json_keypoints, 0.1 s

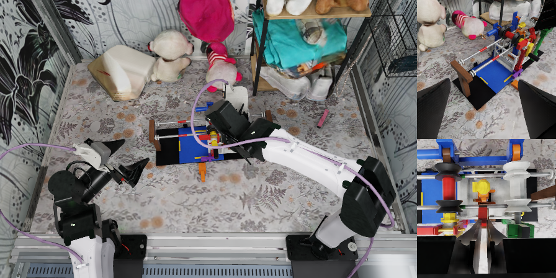R 309 -49 185, 77 7 -64, 8 -100 -1, 7. L 212 222 236, 79 -62 2, -62 -79 -1, 89. Camera -157 -10 963, 49 3 -87, 1 -100 -3
{"right": {"points": [216.9, -56.9, 261.4, 307.8, -35.5, 184.8, 309.9, -62.2, 184.5]}, "left": {"points": [118.0, 296.0, 233.6, 178.5, 178.9, 235.2, 246.0, 264.7, 236.2]}}

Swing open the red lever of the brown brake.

{"right": {"points": [217.0, -55.8, 261.9, 308.0, -34.4, 185.5, 310.0, -61.0, 185.1]}, "left": {"points": [118.0, 296.0, 233.5, 178.3, 178.5, 235.2, 246.4, 265.2, 236.1]}}
